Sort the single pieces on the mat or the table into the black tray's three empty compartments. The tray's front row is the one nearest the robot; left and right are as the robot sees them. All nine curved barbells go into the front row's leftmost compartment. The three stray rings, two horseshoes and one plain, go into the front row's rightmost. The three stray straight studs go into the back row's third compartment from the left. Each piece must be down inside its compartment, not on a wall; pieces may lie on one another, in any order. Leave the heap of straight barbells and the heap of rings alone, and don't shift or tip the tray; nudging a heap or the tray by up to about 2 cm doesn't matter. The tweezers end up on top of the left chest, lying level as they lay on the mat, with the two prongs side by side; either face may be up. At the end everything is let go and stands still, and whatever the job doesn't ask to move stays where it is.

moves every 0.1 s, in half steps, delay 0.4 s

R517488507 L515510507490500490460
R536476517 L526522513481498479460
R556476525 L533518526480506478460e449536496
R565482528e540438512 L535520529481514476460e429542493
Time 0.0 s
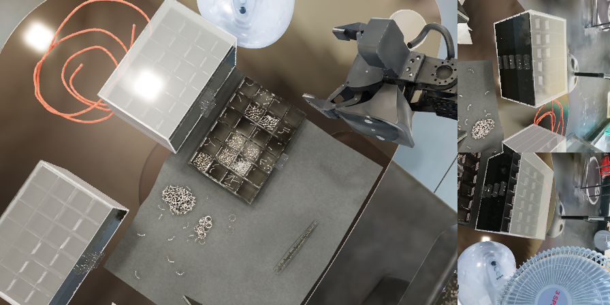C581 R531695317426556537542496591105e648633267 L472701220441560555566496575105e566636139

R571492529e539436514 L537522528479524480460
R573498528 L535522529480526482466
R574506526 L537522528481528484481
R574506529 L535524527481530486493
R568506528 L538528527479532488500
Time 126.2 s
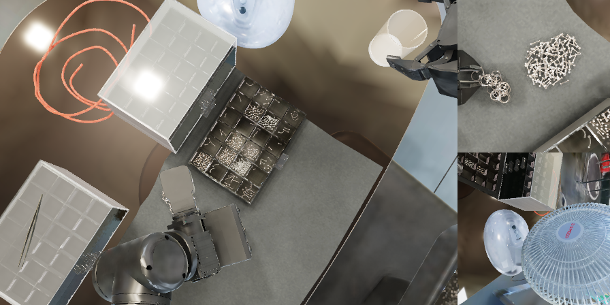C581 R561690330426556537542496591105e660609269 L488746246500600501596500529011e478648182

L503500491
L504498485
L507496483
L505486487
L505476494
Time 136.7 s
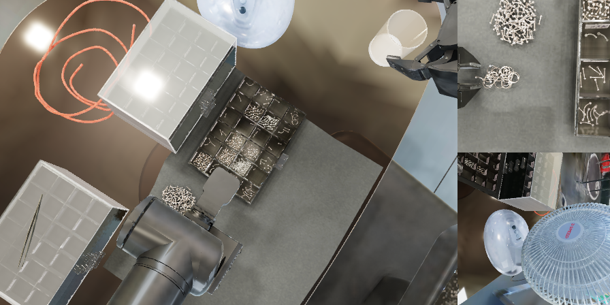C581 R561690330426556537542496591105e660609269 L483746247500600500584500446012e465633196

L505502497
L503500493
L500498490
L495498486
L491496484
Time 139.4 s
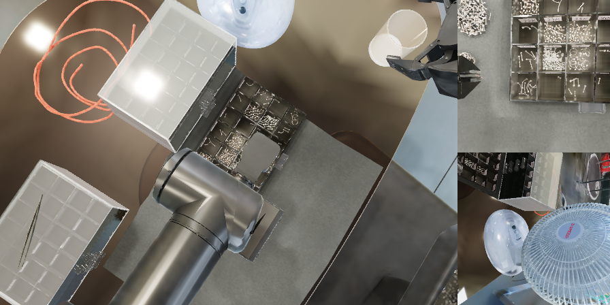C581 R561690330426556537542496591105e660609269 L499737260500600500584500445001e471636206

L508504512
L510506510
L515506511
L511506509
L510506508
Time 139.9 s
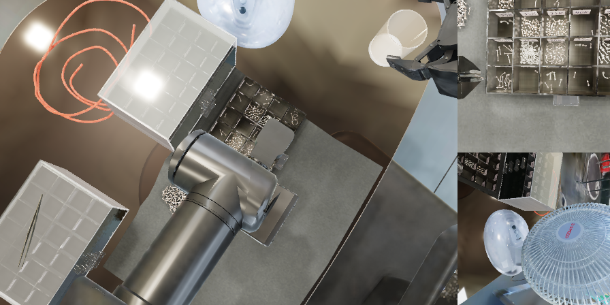C581 R561690330426556537542496591105e660609269 L504737265500600500584500445001e475637212

L506504505
L507504507
L508506509e505494514
L509506506e502494513
L498502501500500500514
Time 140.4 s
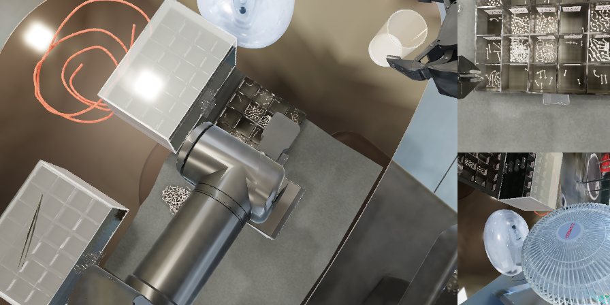C581 R561690330426556537542496591105e660609269 L506738267500600500584500445001e477637215

L496500501500500500509
L497500499500500500507
hold
hold
hold
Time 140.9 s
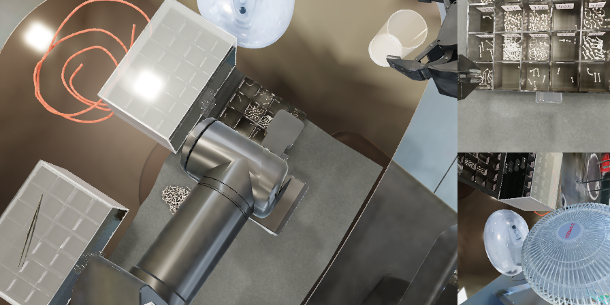C581 R561690330426556537542496591105e660609269 L508739269500600500584500446005e478637217

hold
hold
hold
hold
L479492505500500500512
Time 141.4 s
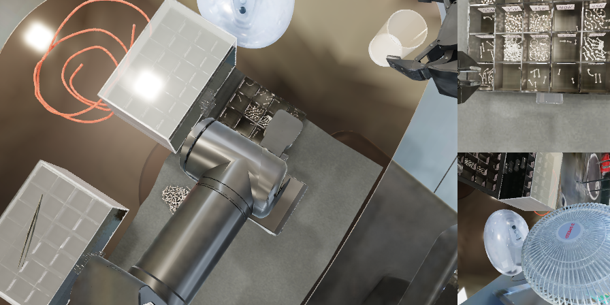C581 R561690330426556537542496591105e660609269 L508739269500600500584500446009e478636217

L456486511500500500512
L438492519501500502508
L437502517
L436510513
L442514511
L460512508
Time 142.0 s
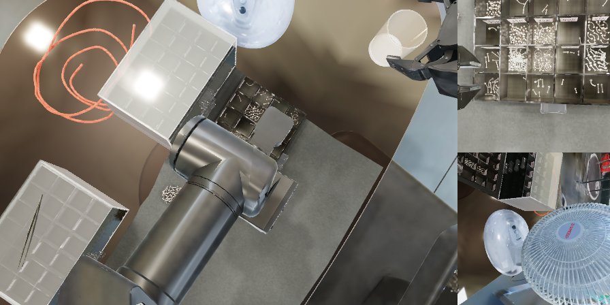C581 R561690330426556537542496591105e660609269 L503737270501600500584499445019e475634217

L469510507
L474508508e505510497
L473508507e505514494
L485508503
L488508504
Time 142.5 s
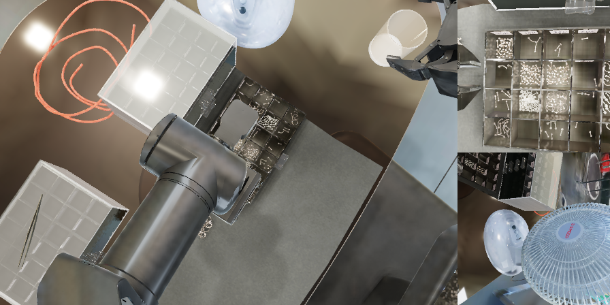C581 R561690330426556537542496591105e660609269 L490740273501600500584500445019e473630219

L490504502
L490504502
L489504505
L486504505e507510495
L488504504e505512494
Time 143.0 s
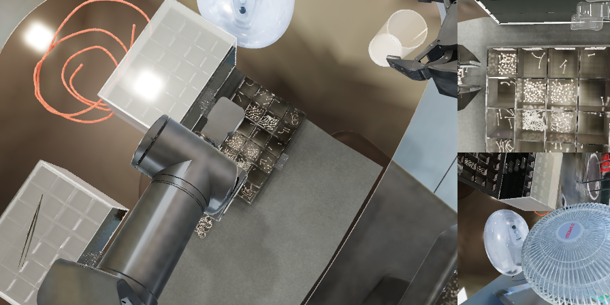C581 R561690330426556537542496591105e660609269 L485741274500600500584500446019e474631218

L497504499
hold
hold
hold
L502508499
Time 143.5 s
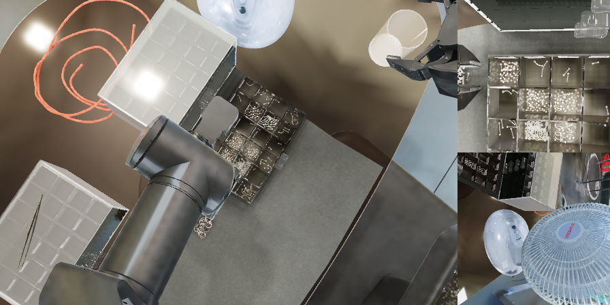C581 R561690330426556537542496591105e660609269 L483742275500600500584500445019e474632218

L501516497
L501518497
L501516497
L497510492
L494506487
L496504491e503512486
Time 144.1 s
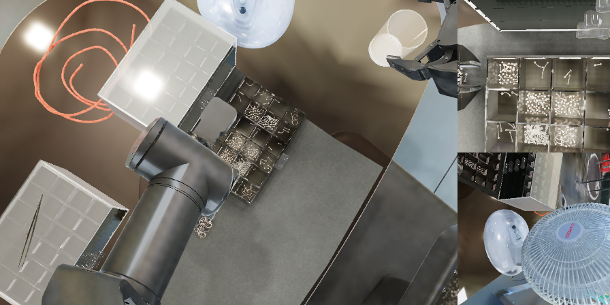C581 R561690330426556537542496591105e660609269 L482744275500600501584500446019e475633217

Le506514491
L507502500499500498480
L504502499499500498480
L504502499500500500488
L504502499500500500492
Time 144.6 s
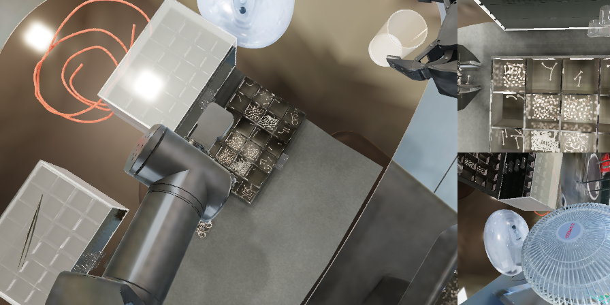C581 R561690330426556537542496591105e660609269 L481746273499600500584501445019e475635216

L503502498500500500492
L503502498500500500492
L504488499
L504474499
L499456503
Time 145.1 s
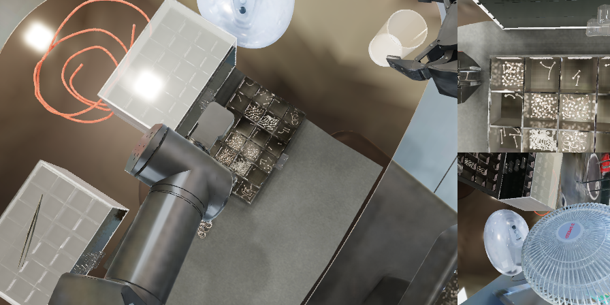C581 R561690330426556537542496591105e660609269 L481746274500600500584500446008e476635216

L498446504
L499464506
L502486506
hold
hold
hold
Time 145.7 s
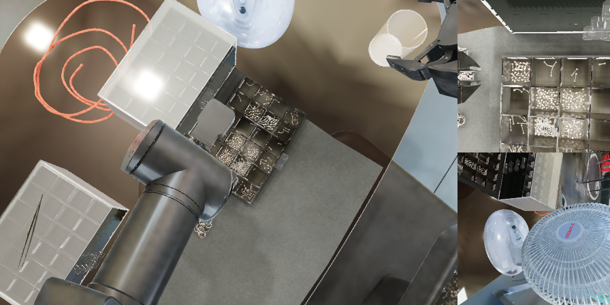C581 R561690330426556537542496591105e660609269 L481738273500600500584500446008e472633214

L511498512504486499492
L523496523506472498492
L535498529508464494492
L538498534509462496492
L539498531508460494492
L543498534510460493492
L538500534510460493492
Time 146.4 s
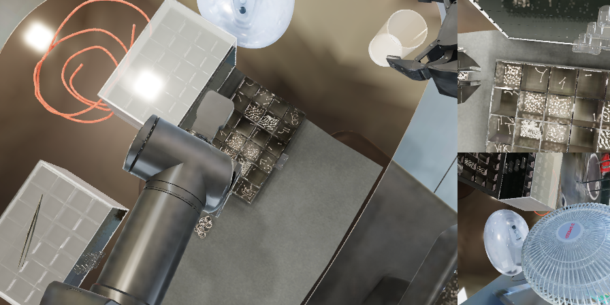C581 R561690330426556537542496591105e660609269 L484737276500600503590502457008e475635214

L538500534508460494492
L531500537508460494492
L526500541510460493492e528512509
L510502539508462494492e499492513
L493504532505468497492
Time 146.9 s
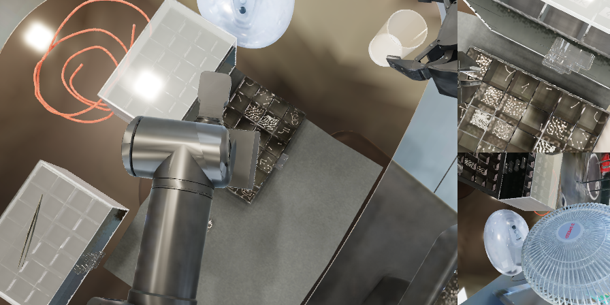C581 R561690330426556537542496591105e660609269 L491736284499599511599502486008e485645213

L489504527504476499492
L495504513503488501492
L500504510503490501492
L502504513503486501492
L505508511502486499492
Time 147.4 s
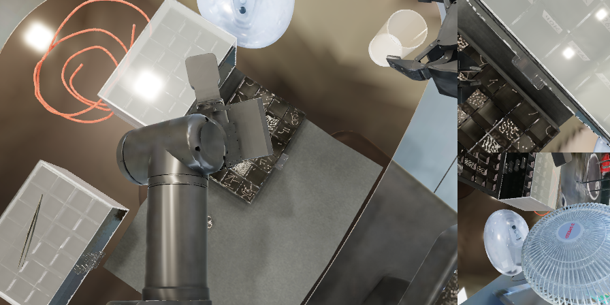C581 R561690330426556537542496591105e660609269 L496736295498598519597497522008e490647216

L502508510503488501492
L500506510503490501492
L506506508502486499492
L502506506503480501492
L501504504503488501514
